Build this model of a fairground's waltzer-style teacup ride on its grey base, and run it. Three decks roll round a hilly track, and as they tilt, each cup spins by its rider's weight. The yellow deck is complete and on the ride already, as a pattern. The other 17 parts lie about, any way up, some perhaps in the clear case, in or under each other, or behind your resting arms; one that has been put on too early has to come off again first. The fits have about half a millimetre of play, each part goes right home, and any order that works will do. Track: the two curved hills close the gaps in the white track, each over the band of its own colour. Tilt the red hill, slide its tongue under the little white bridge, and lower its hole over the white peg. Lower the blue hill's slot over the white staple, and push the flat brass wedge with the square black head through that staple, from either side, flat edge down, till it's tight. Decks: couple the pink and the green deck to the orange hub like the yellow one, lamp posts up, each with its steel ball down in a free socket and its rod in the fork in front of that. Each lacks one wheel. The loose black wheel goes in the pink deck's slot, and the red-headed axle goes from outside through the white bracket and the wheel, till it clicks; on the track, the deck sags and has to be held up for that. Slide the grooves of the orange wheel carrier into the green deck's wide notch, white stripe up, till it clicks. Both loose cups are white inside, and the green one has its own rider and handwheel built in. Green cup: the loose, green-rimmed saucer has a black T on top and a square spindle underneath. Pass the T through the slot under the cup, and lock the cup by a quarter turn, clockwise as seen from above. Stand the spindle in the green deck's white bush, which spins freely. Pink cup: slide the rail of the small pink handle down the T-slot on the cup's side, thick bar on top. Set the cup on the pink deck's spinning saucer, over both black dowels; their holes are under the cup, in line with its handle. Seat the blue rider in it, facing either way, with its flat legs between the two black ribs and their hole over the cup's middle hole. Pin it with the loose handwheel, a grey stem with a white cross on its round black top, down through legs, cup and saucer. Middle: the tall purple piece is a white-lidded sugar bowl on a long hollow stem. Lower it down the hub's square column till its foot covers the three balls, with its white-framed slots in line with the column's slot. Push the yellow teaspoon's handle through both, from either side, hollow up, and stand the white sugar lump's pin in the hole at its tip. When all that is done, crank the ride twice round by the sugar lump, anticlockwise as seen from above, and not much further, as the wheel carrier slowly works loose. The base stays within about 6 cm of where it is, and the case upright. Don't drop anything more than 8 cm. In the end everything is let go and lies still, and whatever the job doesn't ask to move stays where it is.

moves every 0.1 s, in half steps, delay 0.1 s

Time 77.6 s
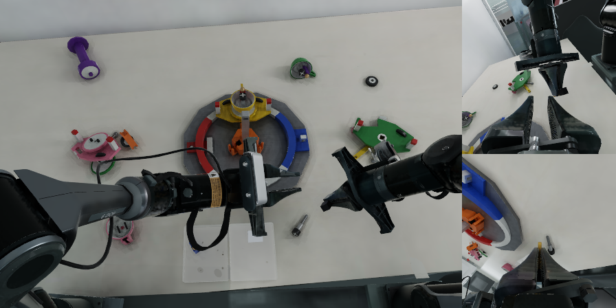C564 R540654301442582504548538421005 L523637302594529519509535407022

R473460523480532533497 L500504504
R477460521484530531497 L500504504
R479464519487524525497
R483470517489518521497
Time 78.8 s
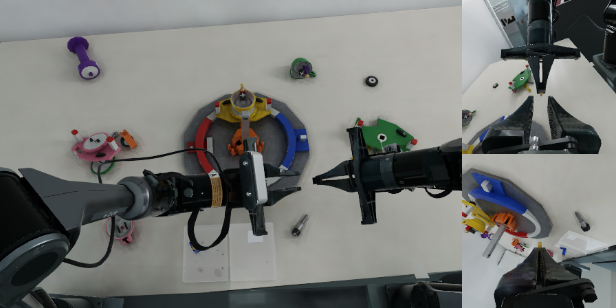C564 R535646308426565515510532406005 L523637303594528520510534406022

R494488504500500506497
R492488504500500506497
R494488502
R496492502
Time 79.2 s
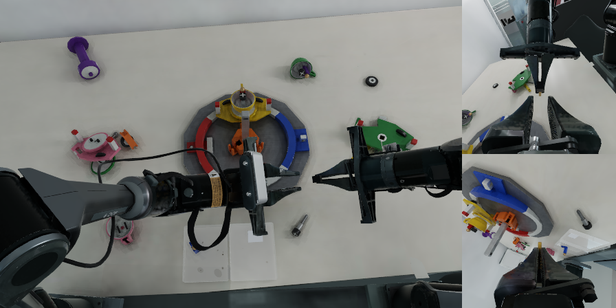C564 R535645308425564515509532406005 L523637303594528520510534406022

R498496500
hold
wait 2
L516504503500500498500
L528506507498500496500
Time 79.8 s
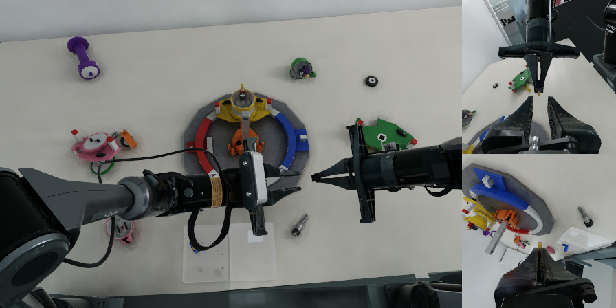C564 R534644308424563515508532406005 L524637303594528520510534406022

L532506508498502494500
L528506503
L524504501
L518502499
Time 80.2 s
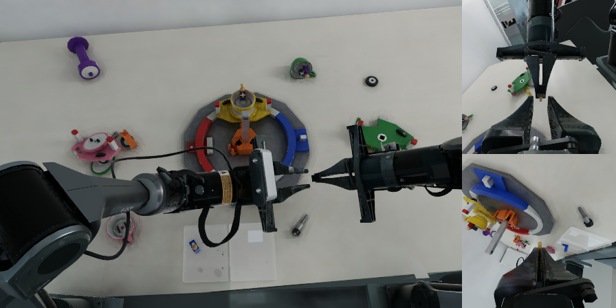C564 R534644308424563515508532406005 L528639305594526520510533406022

L516502501
L516504501
L516508501
L512506501
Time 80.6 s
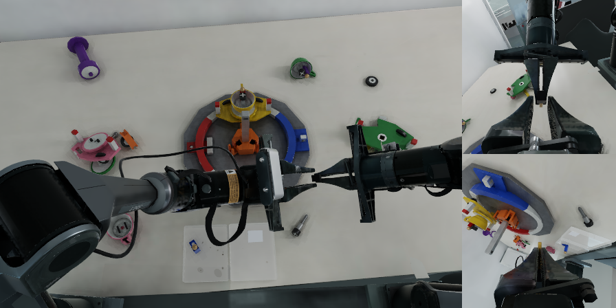C564 R534644308424563515508532406005 L531639305595525519510534406022

L510508500
L510508500
L506508500
L502506500
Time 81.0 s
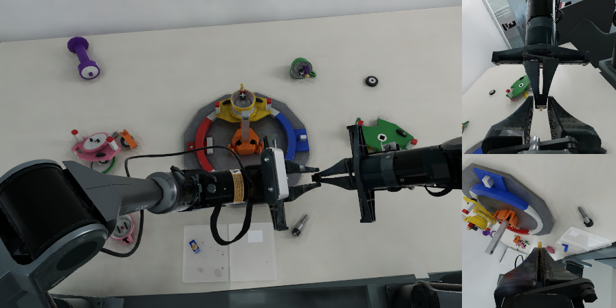C564 R534644308424563515508532406005 L533639305595525519510534406022

L500506500
L500506498
L500506498
L500506498
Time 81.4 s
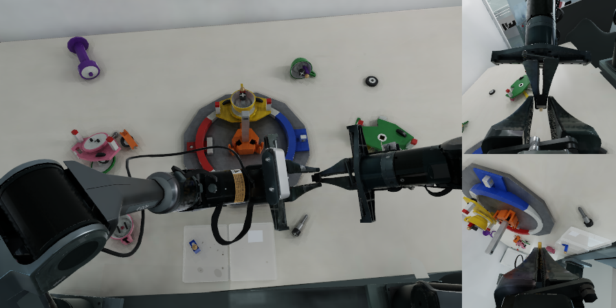C564 R534644308424563515508532406005 L533639305595525519510534406022

hold
hold
L500500500500498500477
L500500500500500500477
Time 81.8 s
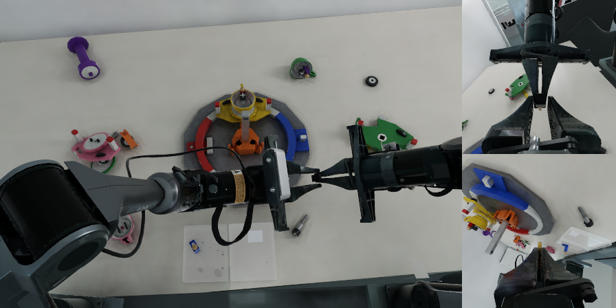C564 R534644308424563515508532406005 L533640305595526519510533406017

L500500500500500500489
L500500500500500500489
L500500500500500500489
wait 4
R500500500500500500514
R500500500500500500509
R500500500500500500505
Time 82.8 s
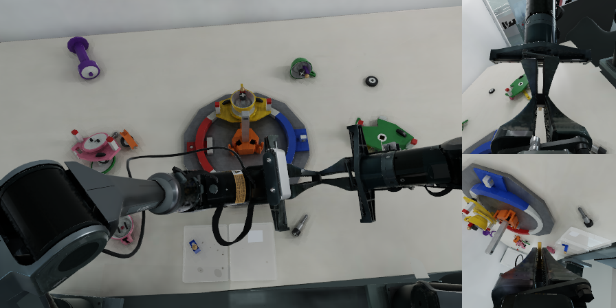C564 R534644308424563515508532406011 L533640305595526520510533406012

hold
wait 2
R508492498
R518486497
R534478492504498494500 L510508504509504512490
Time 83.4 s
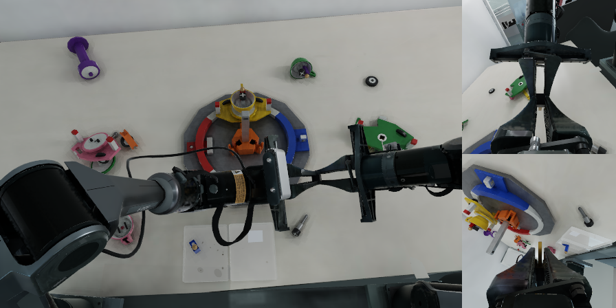C564 R535644309424563515507532406014 L533640305595526520510533406012

R545474484509494488500 L520514509521506523490
R549484480517488479500 L525518513528508531490
R547496480525486471500 L525518513534510536490
R547504482530484465500 L521522519534508536490
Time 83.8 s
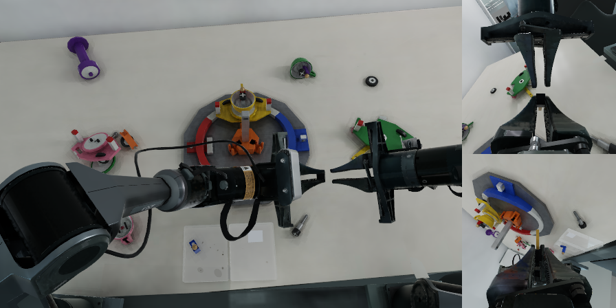C564 R542640307428567518511538408014 L536642307591535521504543410012

R547508486532486464500 L519524523536508536490
R549514488530488461500 L517526527536508534490
R551514490530488459500 L515530527536508534490
R552512493530488459500 L513530527534508536490
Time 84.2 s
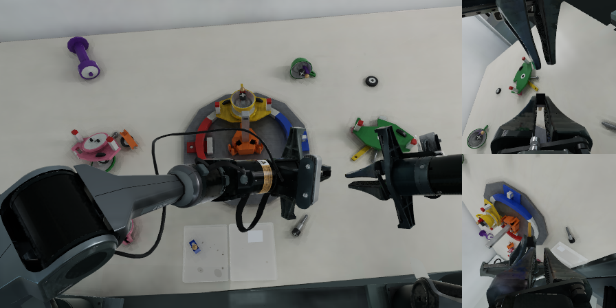C564 R548639305439575526526550417014 L539646312584548525490559420012

R554510495532488458500 L513530527534508536490
R554506497532488458500 L511526527534508536490
R556504499532490458500 L509526526534508536490
R556500501530490457500 L505524526534508538490
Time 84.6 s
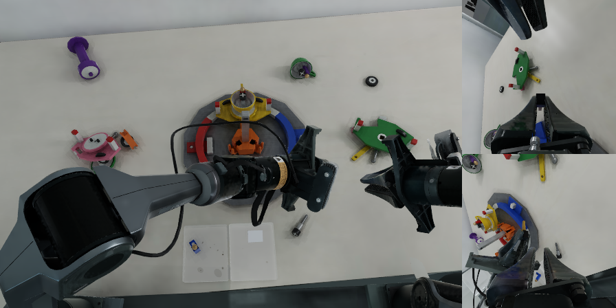C564 R555639304453581535542556429014 L541651316575558531474569433012

R556500501530490457500 L505522526532508538490
R556496501530492457500 L503518526530508538490
R558494503530492455500 L501516526528508537490
R558488503528492455500 L499516524530510540490
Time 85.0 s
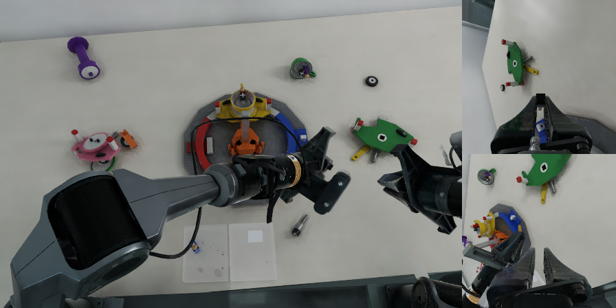C564 R563638304468582547558557441014 L541655320564567538456572447012

R558486505528492455500 L499514522530510542490
R556482503528492453500 L497512520528510541490
R556480503530492453500 L493512520524510541490
R554476503530494453500 L491510518522510541490
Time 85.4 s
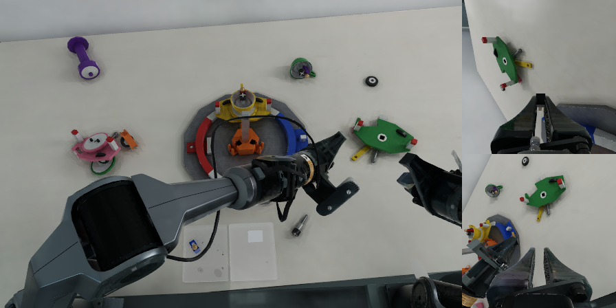C564 R571635304483579558572550452014 L541658324550573546437567462012

R552472505528494453500 L489508515522510543490
R552468505528496453500 L487506511522510543490
R550464502528496453500 L486504509520510543490
R546462500528496453500 L484502507520510545490
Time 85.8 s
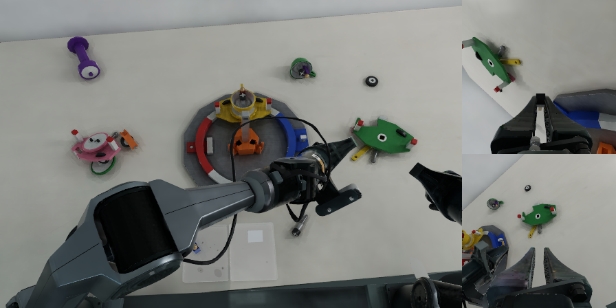C564 R578630303500571570584539461014 L540660326536578552420554474012

R544460500526496453500 L482500507520510547490
R540456500526496453500 L480500505518508547490
R538454498526496453500 L480500503516510547490
R534452498526498453500 L478502503516510547490
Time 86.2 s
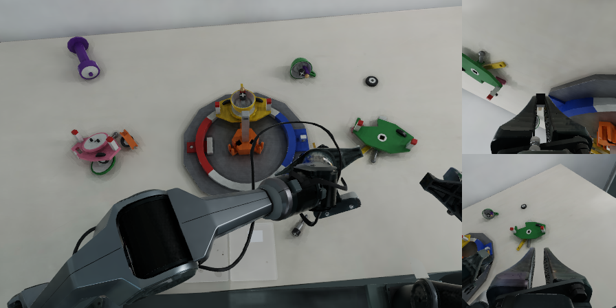C564 R585624302514559579592522467014 L538661326520580557408535483012

R530454495524498457500 L478502503514508543490
R522462497520498465500 L480500503512506535490
R514476501511500475500 L478502507514504537490
R508486504507500484500 L478502509516506539490
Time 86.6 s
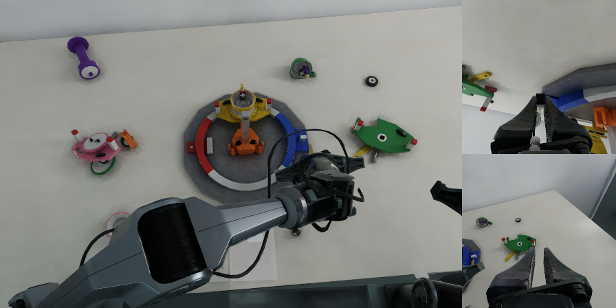C564 R590618301523547585595508470014 L536662326506579561402516489012

R502492506504500492500 L482500507512504531490
R500492506506500494500 L485500511509502518490
R500492506504500496500 L491498518505500510490
R500492506504500496500 L493498522506500506490
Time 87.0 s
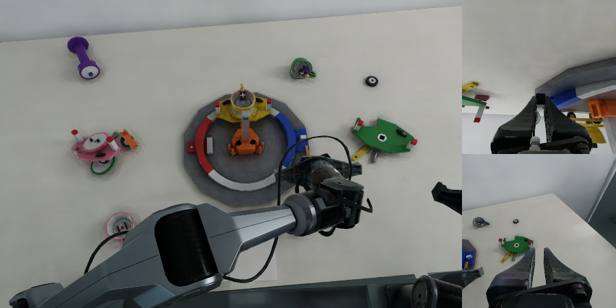C564 R590618301524546586595505470014 L534664326497577564400503492012

R500494504 L493498522506500506490
R500496504 L491500524504500506490
L489496521504500504490
L489494519504500504490
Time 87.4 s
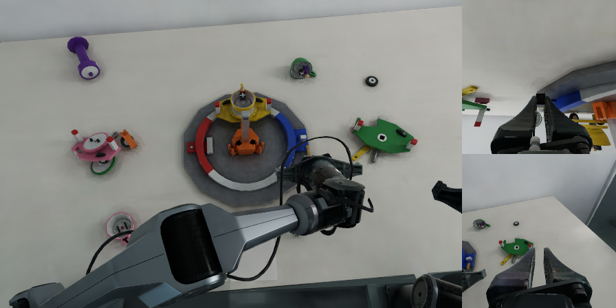C564 R590617301524543587596504471014 L534665327497577564400501493012

L489492515
L491492514
L491492514
L491492514
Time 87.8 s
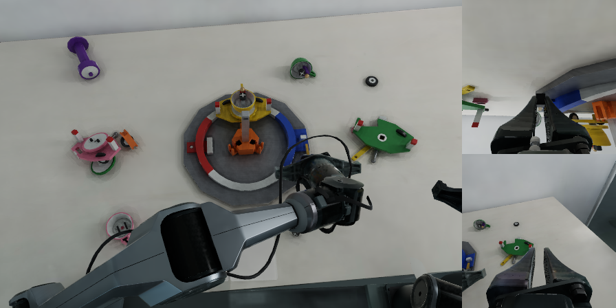C564 R590617302524543587596504471014 L534665328496577564400501493012

L493492512
L496494506
L498496502
hold
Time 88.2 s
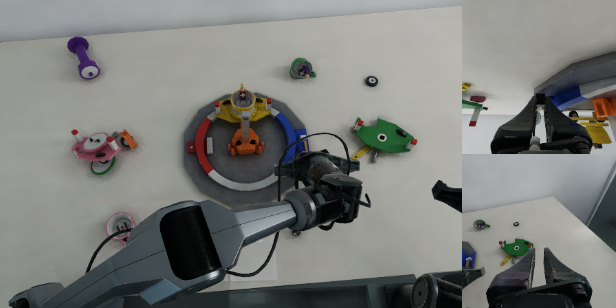C564 R590617302525543587596504471014 L533665329496576565400500493012

hold
L498500500496502500490
L500502502490506498490
L500502502486508497490
L504502500484508495490
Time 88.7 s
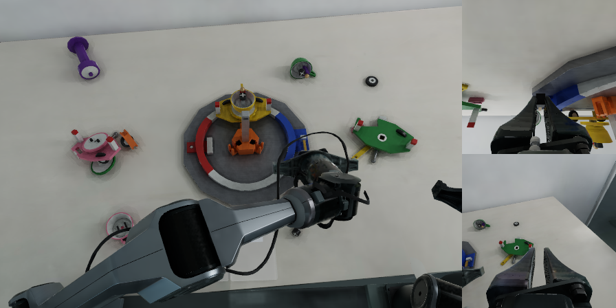C564 R590617302524543587596504471014 L532665330495577564400499494012

L506502496488506495490
L508502494492504496490
L508500494496502494490
L508498494498502494490
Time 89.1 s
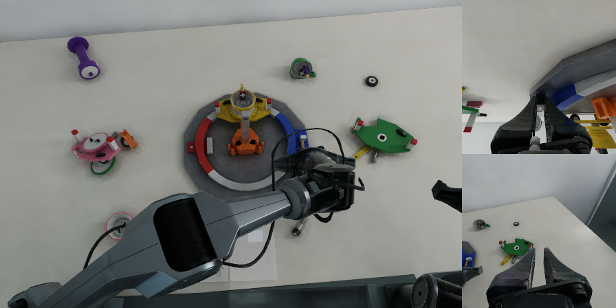C564 R590617302524543587596504471014 L532665330497580560400498497012

L508498496498502494490
L506498496
hold
hold
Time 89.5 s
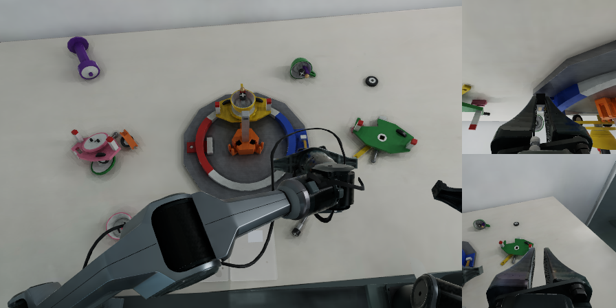C564 R590617302524543587596504471014 L533665330499580559400500498012

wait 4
L500500502
L498502504498498498490
L498502506
L500500508
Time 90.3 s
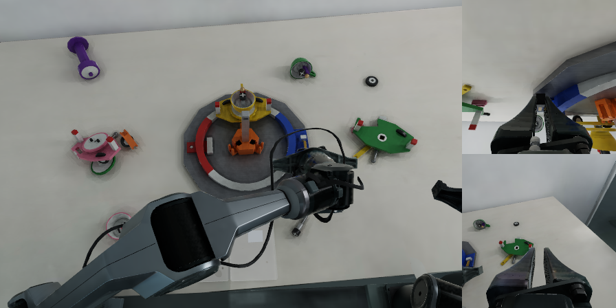C564 R590617302524543587596504471014 L533665330499581559400501498012

L500500508
L502498506
L504498508
L504498508
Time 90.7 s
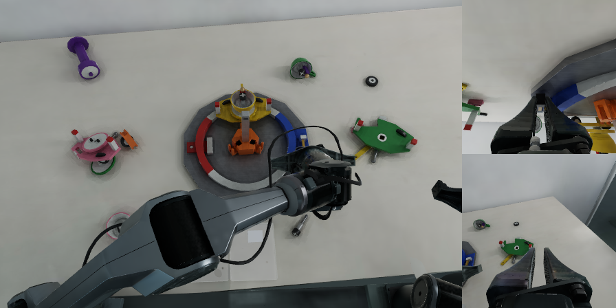C564 R590617302524543587596504471014 L532665331499581558400501496012

L504498506
L504500506
L502500506
L504500506
L502500506
L502500506
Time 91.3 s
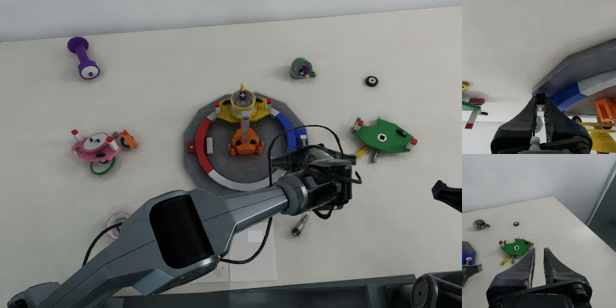C564 R590617302524543587596504471014 L533665331500581558400502497012

L500502506
L500502506
L498502506
L498500506
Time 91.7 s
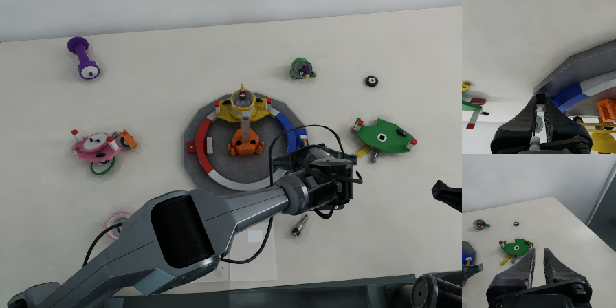C564 R590617302524543587596504471014 L533665331500582558400502497012

L496500504
L496500504
L498500504
L496500504
L496500504
L498500504
L498500504
L498500494500500502490
L499502488498502502490
L501502484
L501502484
L501502484
L501500486
L503498488
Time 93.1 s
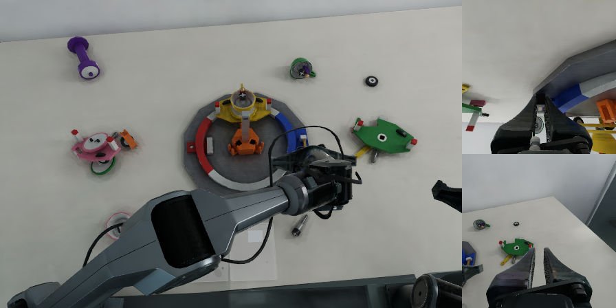C564 R590617302524543587596504471014 L533666331500582558400501498012

L503498488
L502498490
L502498492
L502498494
L502498494
L502498496
L502498498
L502496500
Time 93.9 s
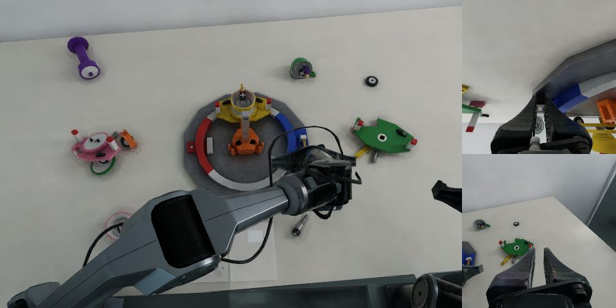C564 R590617302524543587596504471014 L533666331500582558400501499012

L502496502
L502496504
L502498504
L502496504
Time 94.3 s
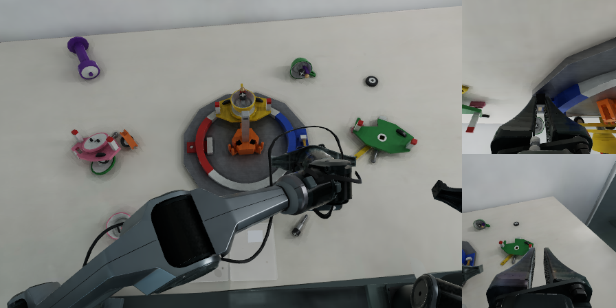C564 R590617302524543587596504471014 L533666331500582558400500499012

L502496502
hold
hold
hold
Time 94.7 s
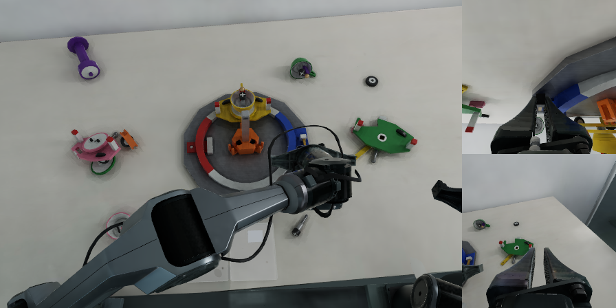C564 R590617302524543587596504471014 L533666331500582557400501499012

hold
hold
hold
L502498492500498498490
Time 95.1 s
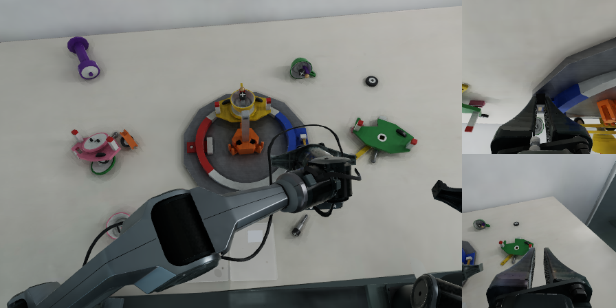C564 R590617302524543587596504471014 L533666331500582557400501498012

L505498486
L505498484
L505498484
L503498484
L503498486
L501498488
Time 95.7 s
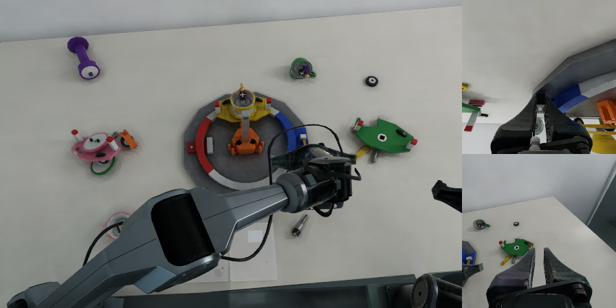C564 R590617302524543587596504471014 L533666331500582557400502497012

L503498488500498500490
L501498488
L500498490
L500498492
L500498494
L500498496500500502490
L500498498
L500498500
L500498502
L500498504
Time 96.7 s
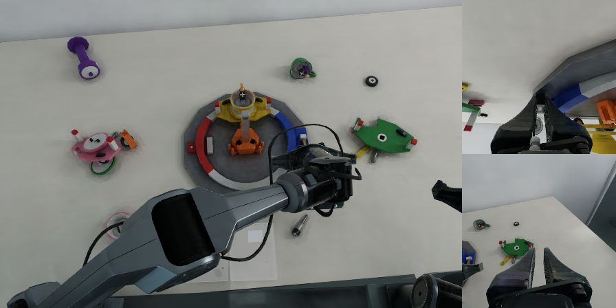C564 R590617302524543587596504471014 L533666331500582557400502497012

L500498504
L500498504
L500498504
hold
